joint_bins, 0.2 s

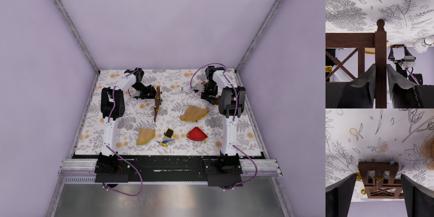R joints 3 141 121 -73 3 -72, 453 -327 23, -4 -6 -100, 96 -26 -2, 76. L joints -13 139 118 -68 40 -92, 431 65 80, -13 -63 -77, 98 -21 0, 18. Camera -121 10 858, 51 2 -86, 1 -100 -2

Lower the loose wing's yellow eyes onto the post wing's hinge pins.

128 128 129 128 128 128 232 128 128 128 128 128 128 0
